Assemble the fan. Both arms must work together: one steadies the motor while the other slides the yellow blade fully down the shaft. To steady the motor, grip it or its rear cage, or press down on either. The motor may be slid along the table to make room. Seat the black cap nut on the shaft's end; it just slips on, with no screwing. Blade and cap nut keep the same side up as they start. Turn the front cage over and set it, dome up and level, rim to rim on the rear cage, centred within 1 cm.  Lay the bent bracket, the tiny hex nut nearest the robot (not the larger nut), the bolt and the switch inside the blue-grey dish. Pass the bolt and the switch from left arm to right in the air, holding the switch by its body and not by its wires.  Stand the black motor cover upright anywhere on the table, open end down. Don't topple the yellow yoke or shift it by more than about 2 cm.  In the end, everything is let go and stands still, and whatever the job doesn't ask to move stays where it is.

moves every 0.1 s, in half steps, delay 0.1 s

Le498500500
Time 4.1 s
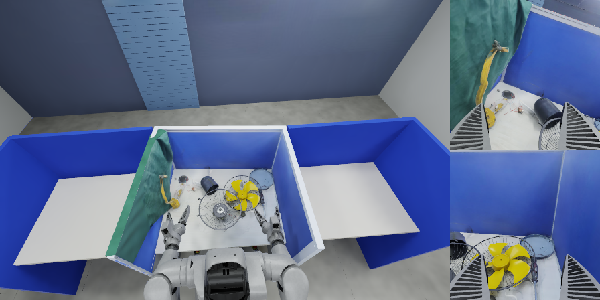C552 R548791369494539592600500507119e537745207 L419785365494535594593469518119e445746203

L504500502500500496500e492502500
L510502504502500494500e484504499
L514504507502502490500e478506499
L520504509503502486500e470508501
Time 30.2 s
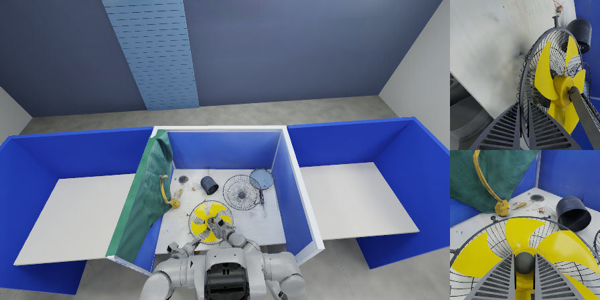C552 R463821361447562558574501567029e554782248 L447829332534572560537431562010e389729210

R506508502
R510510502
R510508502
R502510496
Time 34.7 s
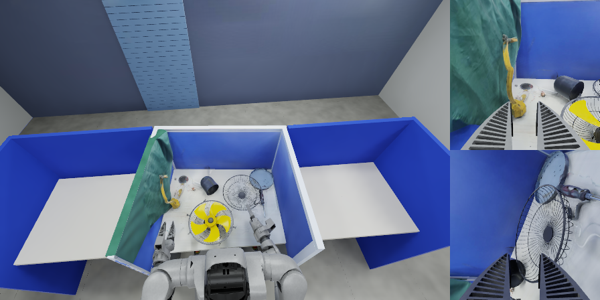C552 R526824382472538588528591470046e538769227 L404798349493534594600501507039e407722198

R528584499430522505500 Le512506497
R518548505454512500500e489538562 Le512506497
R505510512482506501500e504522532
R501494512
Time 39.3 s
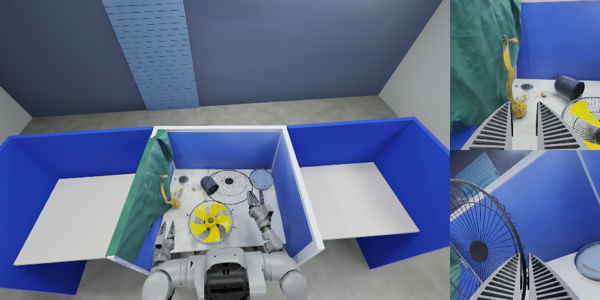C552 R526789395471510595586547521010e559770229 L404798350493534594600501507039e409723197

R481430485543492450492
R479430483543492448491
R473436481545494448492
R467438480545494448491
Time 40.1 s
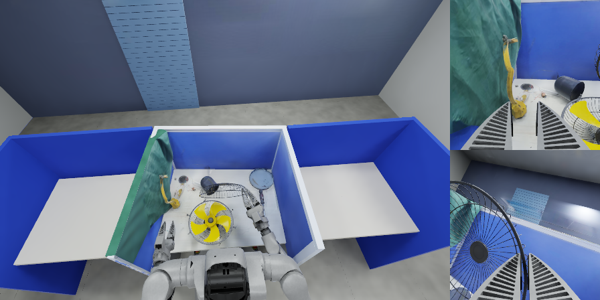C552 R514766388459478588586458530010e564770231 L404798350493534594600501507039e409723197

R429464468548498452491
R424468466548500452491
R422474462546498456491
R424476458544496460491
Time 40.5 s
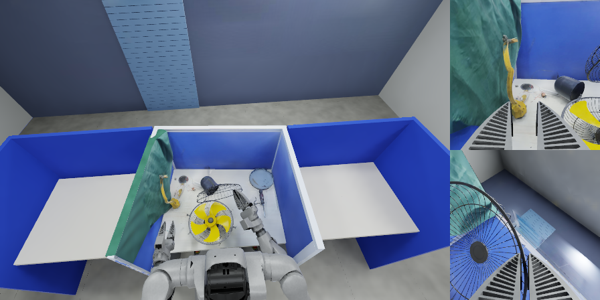C552 R500761382448468579564424510010e563774235 L404798350493534594600501507039e409723197

R423484446538492468492
R421490436533490474491e492502502
R420498424529486479492e496500496
R422502416525484485491
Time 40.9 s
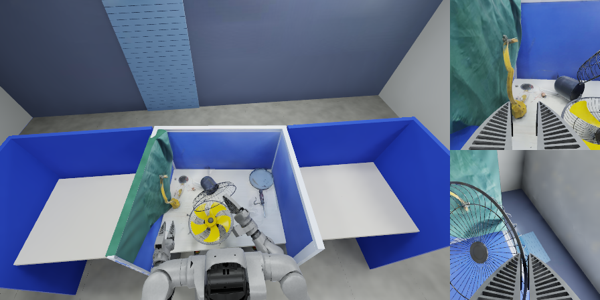C552 R485759372436462567543410491010e562775237 L404798350493534594600501507039e409723197

R424510412521482487491
R426514412519480489491
R453524442512486495491
R479530473504494498491
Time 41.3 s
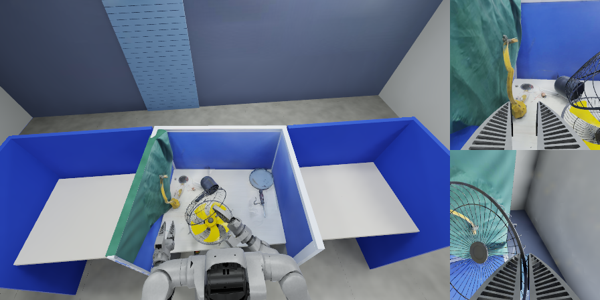C552 R472762357426460554536409482010e563774236 L404798350493534594600501507039e409723197

R493518490
R494502492
R496496494
R496496494
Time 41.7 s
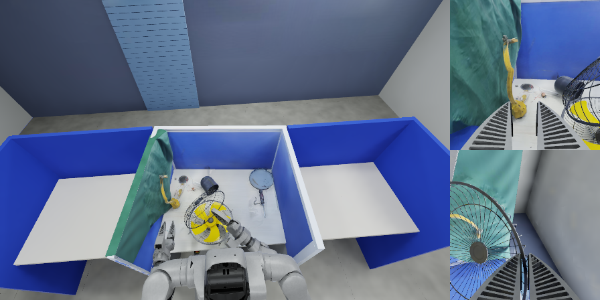C552 R471765355425460553536408482010e563774237 L404798350493534594600501507039e409723197

R494496494
R496498496
R498498498
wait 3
R498514504498496500491
R496530508494494498491
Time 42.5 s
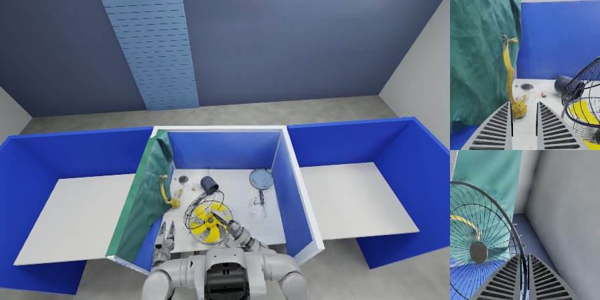C552 R470766355425460552536408482010e563775237 L404798350493534594600501507039e409723197

R496532506494496500491
R498526502
R500516500
R498512500
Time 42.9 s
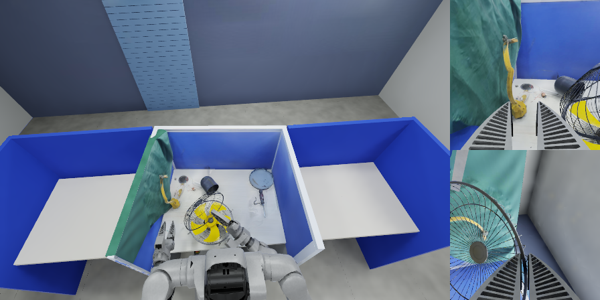C552 R470771356424462552536408485010e563776239 L404798350493534594600501507039e409723197

R504510496500500496514
R510510495500502494511
R519518489497506486519
R525528485493508478510
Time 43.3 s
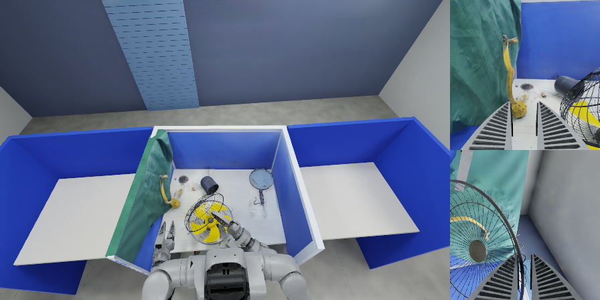C552 R471772355423464553534407485021e564775237 L404798350493534594600501507039e409723197

R525536481491508474513
R523540479491508476509
R525544477491506480513
R529550477493506484509
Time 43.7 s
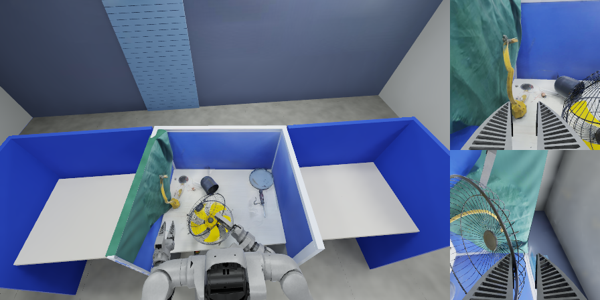C552 R475778352422478558519402488037e568767229 L404798350493534594600501507039e409723197

R529558477493504486513
R529560479493502488509
R529568481493500490513
R527570483493500490509
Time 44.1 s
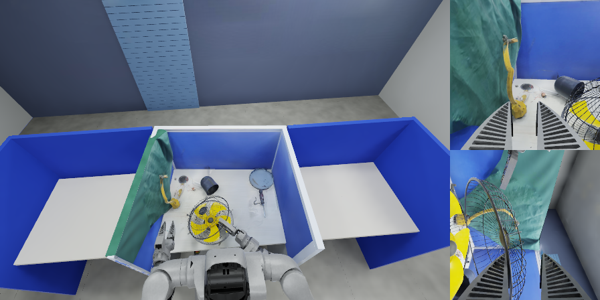C552 R480788347421487561510401492053e570763224 L404798350493534594600501507039e409723197

R523572485491500488511
R521574487491500488508
R514550495495500490500
R508522500
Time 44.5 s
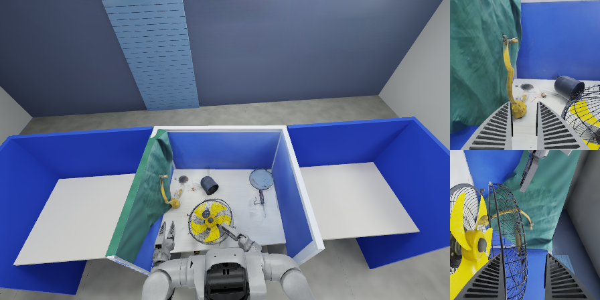C552 R483800344421495561504400498065e572761224 L404798350493534594600501507039e409723197

R506508502
R506506502
R506506502
R502504500
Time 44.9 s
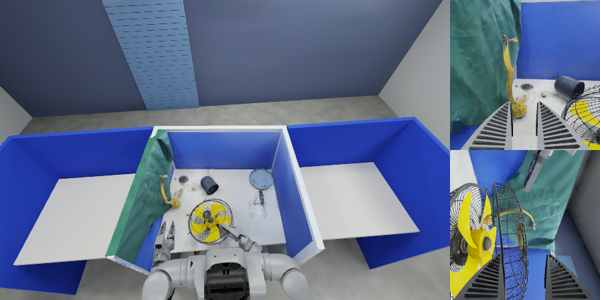C552 R484802344421497561503400498066e572761224 L404798350493534594600501507039e409723197

hold
hold
hold
R500510502496500496500
R502520504492500492500
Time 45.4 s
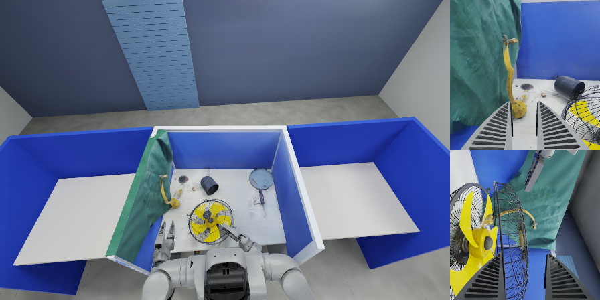C552 R484803344421498561501400498066e572761224 L404798350493534594600501507039e409723197

R500520504491500490506
R496516504489500487506
R494514504487500487507
R492512502487500487500
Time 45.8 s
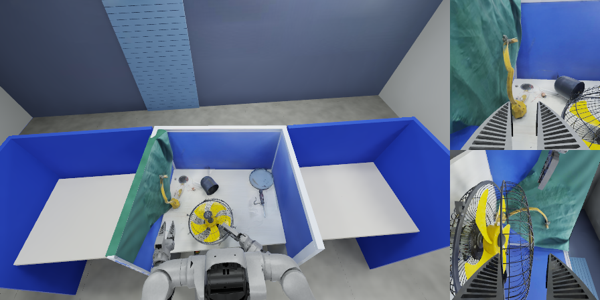C552 R485808346422510561491401505072e573760223 L404798350493534594600501507039e409723197

R494512498492500494500
R498512496
R502516496
R500516494
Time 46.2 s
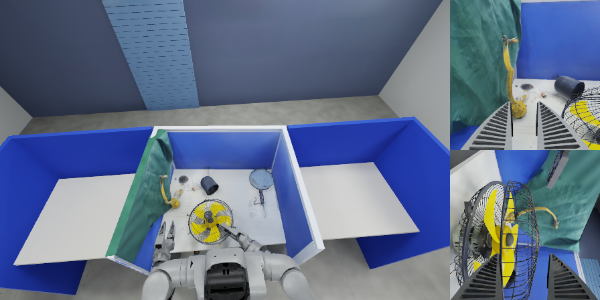C552 R485811346422517561486401510074e573759223 L404798350493534594600501507039e409723197

R500514492
R502514490
R500508494
R496502496
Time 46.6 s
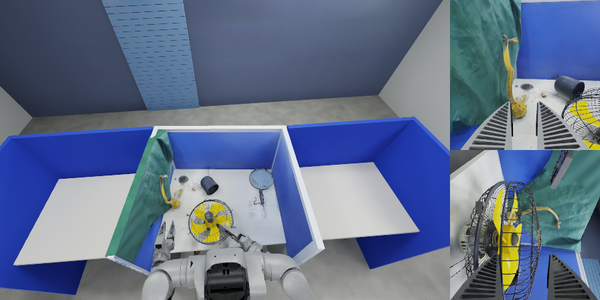C552 R486814345422517561487401510075e573760223 L404798350493534594600501507039e409723197

R494498498
R494498498
R496498498
R496498498
R496498498
R496500498
hold
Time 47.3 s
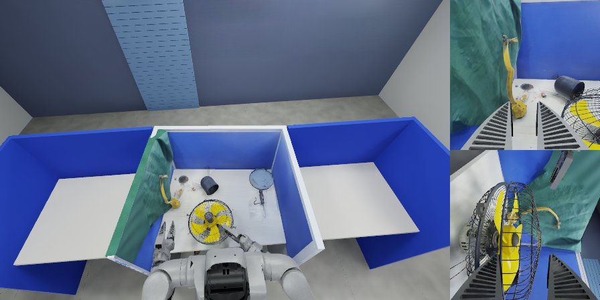C552 R486814345422516561487401510075e573760223 L404798350493534594600501507039e409723197

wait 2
R504504496
R508510492
R515512489
R517512485
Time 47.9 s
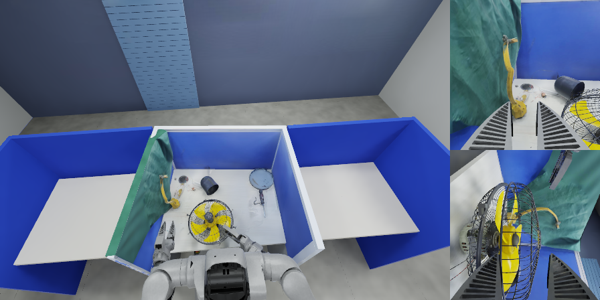C552 R486814344422515561488401510075e573760223 L404798350493534594600501507039e409723197

R519510487
R519510489
R521510487
R523510485
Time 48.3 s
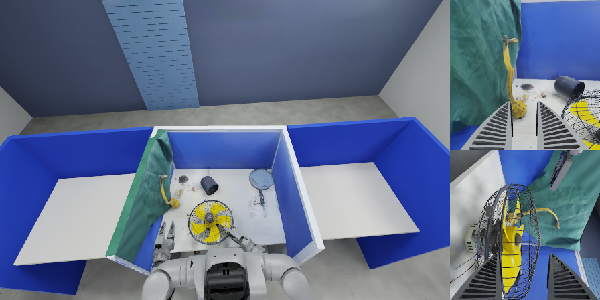C552 R489815342422515561488401510075e574758222 L404798350493534594600501507039e409723197

R531500478
R537490472
R521490477
R506496490
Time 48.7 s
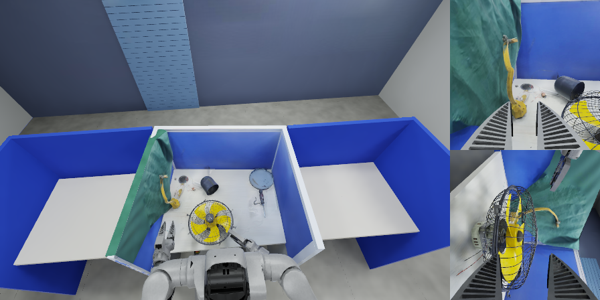C552 R495815338422516561487401509075e577754220 L404798350493534594600501507039e409723197

hold
R504498500
R504498500
R504498502
hold
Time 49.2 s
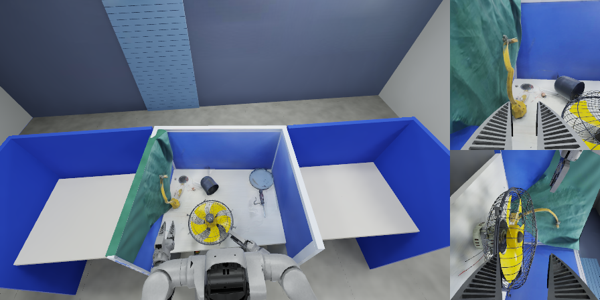C552 R495815337422516561487401510075e577753219 L404798350493534594600501507039e409723197

hold
hold
hold
R518516503477512511491 L520488543491496484517
R534532508455524524491 L542474588482490469517
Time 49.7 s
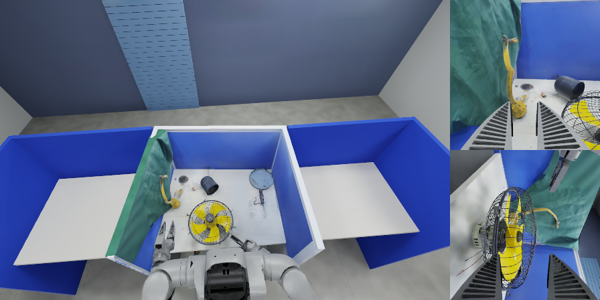C552 R496815338423516561489401513072e577753219 L404798351493536593600499508043e408726199

R542544506446530529487 L564462613482492465526
R544544506446530529493 L568460618482492463519
R544546506446530529488 L570464622486496465527e452694666
R542546506448530529492 L574466628488500467519e452674702
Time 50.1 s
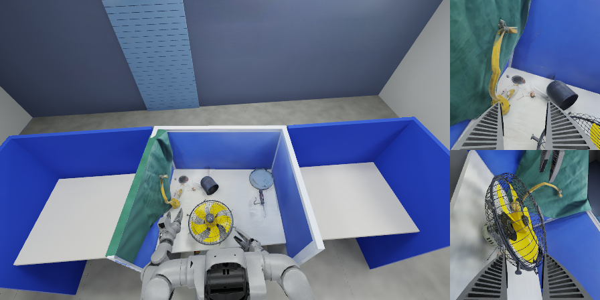C552 R504821340432525569515413547055e573751216 L413795369496551586595475519075e402748213

R542548506448532529487 L574482628492504468518e458632698
R540550508446532529492 L576492628496508468510e473592679
R528552509444530529491 L566510617501510472513
R517554513446530529500 L565532601503510474509
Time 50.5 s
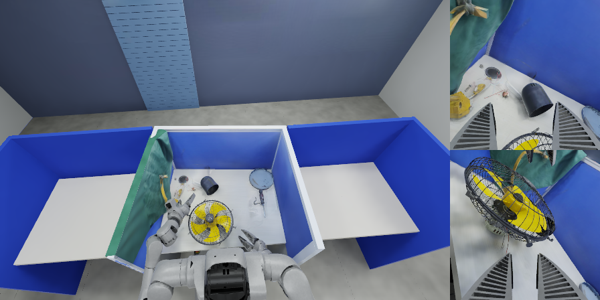C552 R512830342440537571545442568038e570750214 L429796390512556582587455518097e396772245

R505560520446532529500 L567544593505510472513
R497562528446532529500 L570548592505512470510
R491560530450530530500 L560556585497510470513
R489560529455528528500 L548560582489508471509
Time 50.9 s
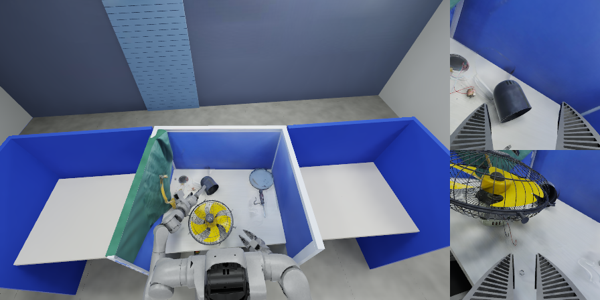C552 R513841346446552566568481570034e564754215 L444806408530550581578438510113e398778261

R491550522471518517500 L526566573473504471505
R493540514490506507500 L509574565461502472500
R494526502 L487580559449498475500
R494510500 L477586555443498477500
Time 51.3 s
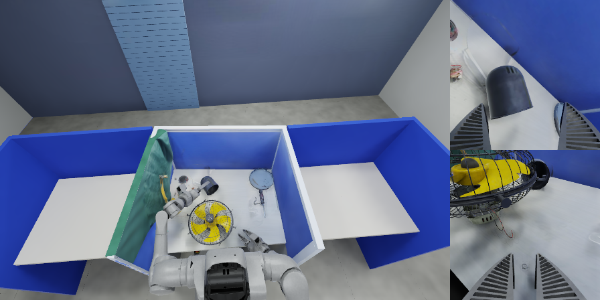C552 R513850350447557563576499564034e559761219 L448822421543560568564427524118e398778282

R492500498 L484544539467498486500e477456601
R492502498 L489502521492500498500e480474537
R492502498 L488498505
R492502498 L496500502
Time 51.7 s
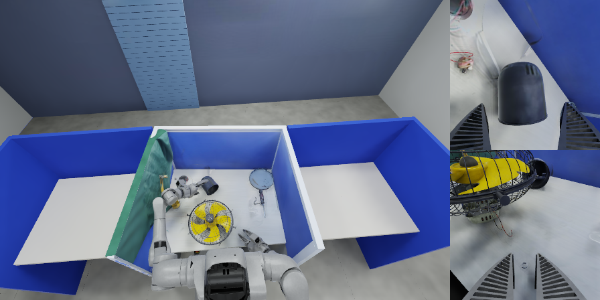C552 R513851350447557563576499565034e559762220 L446830426548568556558428538118e396773299

R494502498
hold
hold
hold
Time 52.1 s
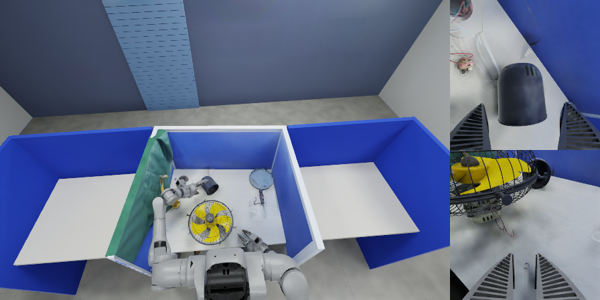C552 R512851349447557563576500565034e560762221 L446830427548568556558428538118e396773299

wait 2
R500504504500482498488
R498506508500464498488
R509508518502464498495
R509508518502470498500
R511512515502484498500
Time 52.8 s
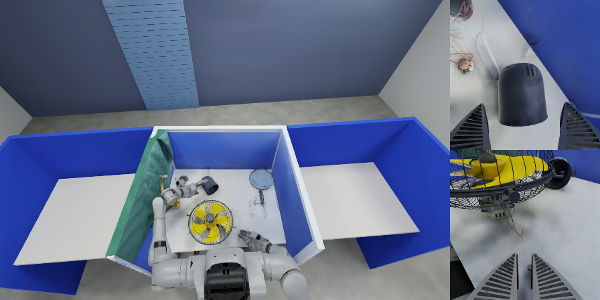C552 R510853349435557550561501579021e567767228 L446830427547568556558428538118e396773299

R511512513502494498500
R508508506
R504504504
R500502500
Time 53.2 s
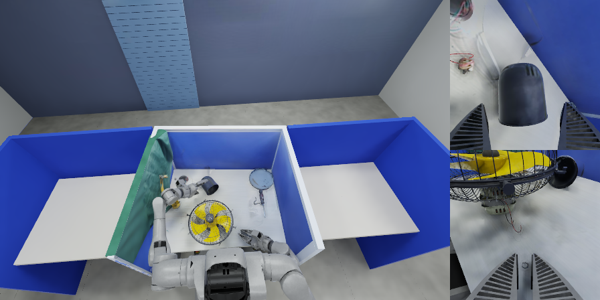C552 R512855351433557547557500582021e570770233 L446830427547568556558428538119e396773299

R500502500
hold
R502504500
R500504500
R500504500
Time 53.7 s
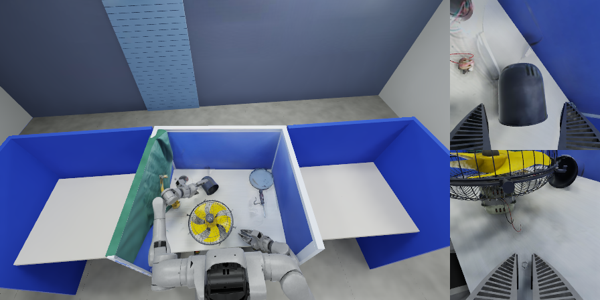C552 R512855351432557547557500582021e570770233 L446830427547568556558428538119e396773299

R502504502
R502504502
hold
hold
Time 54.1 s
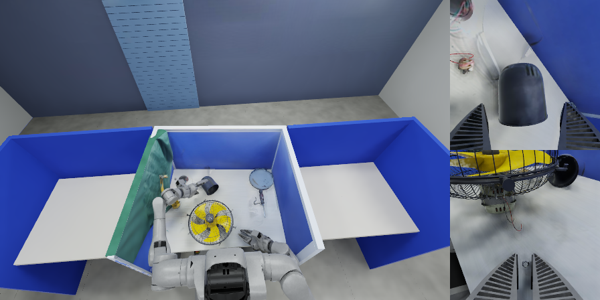C552 R511856351432557547557500582021e570770234 L446830427547568556558428538119e396773299

hold
hold
hold
R502502500
R502504500
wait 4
R502502500500500498495
R502502500500500498495
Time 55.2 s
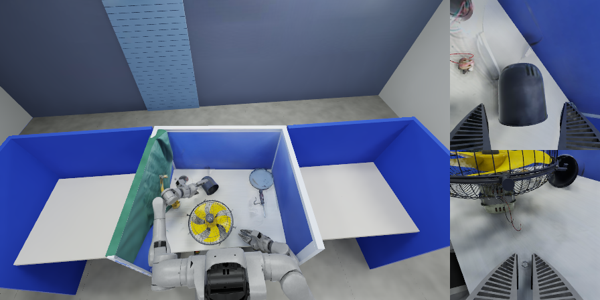C552 R511856351432557547557500582020e570770234 L446830427547568556558428538119e396773299

R502502500500500500492
R502502498498500500493
R502502500498500500494
R502502500500502500495
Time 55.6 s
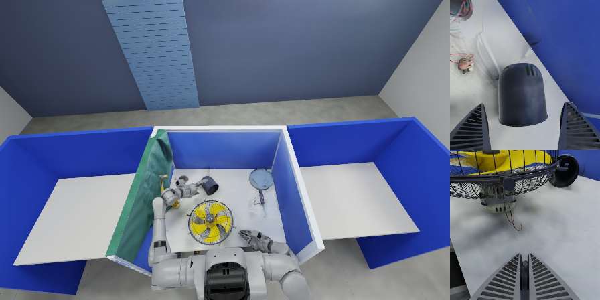C552 R511856351432557547557500582008e570770234 L446830427547568556558428538119e396773299

R502502500500502500495
hold
hold
hold
R500500498500500500506
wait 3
R510474506500502498500 L507520518492498504500
R517448513502504496500 L516540535484494507500
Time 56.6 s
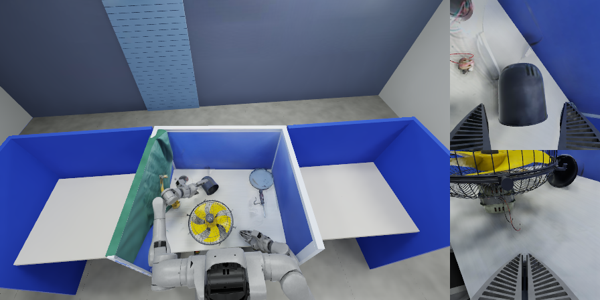C552 R512856351433557547557500582005e570770233 L446831427547569555559429539119e396772300

R517442563511522485500 L522540543488494505500
R511452605517540475500 L524534543496496502500e508478550
R504450626521548471500 L526534537e504478540
R507446637523550471500 L514536535
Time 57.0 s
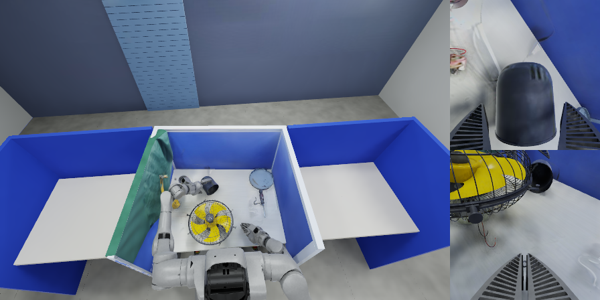C552 R514847365451561563570485569005e564770231 L452840433544574551560434545119e399770310

R513448641523548473500 L509520522500498500495
R519452641521546477500 L505504510500500498495
R527464638515542485500 L502498504500500498492
R532476632510536493500 L502500500500500500492
